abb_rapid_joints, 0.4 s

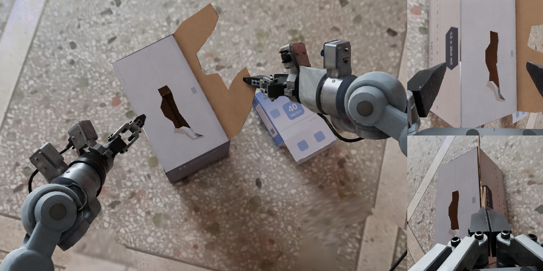R joints -57 33 -3 107 93 -28 14, 467 -164 272, 54 51 -67, 14 -84 -52, 2. L joints 62 -48 1 -107 -100 22 -29, 452 86 236, 54 -51 -68, 12 -74 66, 82. Camera 131 32 1329, 23 -7 -97, -30 -95 0
T_ROB_R: MoveAbsJ [-56.8,32.8,-3.5,107.2,92.5,-27.9,13.6], vmax, fine, tool0;
T_ROB_R: g_MoveTo 2.4;
T_ROB_L: MoveAbsJ [62.0,-47.5,1.5,-107.1,-100.2,22.2,-28.9], vmax, fine, tool0;
T_ROB_L: g_MoveTo 82.0;

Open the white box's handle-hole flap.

T_ROB_R: MoveAbsJ [-54.5,33.0,-7.6,107.5,94.5,-25.4,13.6], vmax, fine, tool0;
T_ROB_R: g_MoveTo 0.0;
T_ROB_L: MoveAbsJ [57.8,-54.2,5.8,-104.0,-96.7,21.2,-33.7], vmax, fine, tool0;
T_ROB_L: g_MoveTo 81.7;
